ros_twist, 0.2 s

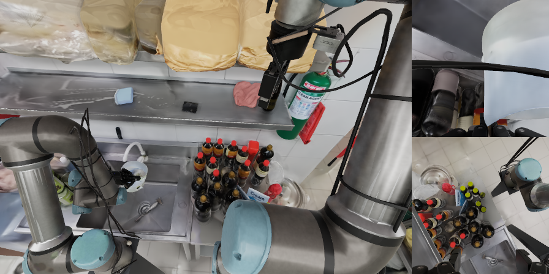R 302 -191 1380, 0 0 -100, -90 44 0, 70. L 384 339 698, 42 -63 -66, 82 57 -2, 6. Camera -95 -60 1669, 65 3 -76, 9 -100 3

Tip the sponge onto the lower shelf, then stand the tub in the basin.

right_twist: {linear: {x: 0.000, y: 0.000, z: 0.000}, angular: {x: 0.00, y: 0.00, z: 0.00}}
right_gripper: {position: 0.070}
left_twist: {linear: {x: 0.040, y: -0.058, z: -0.266}, angular: {x: -0.13, y: -0.07, z: -0.41}}
left_gripper: {position: 0.000}
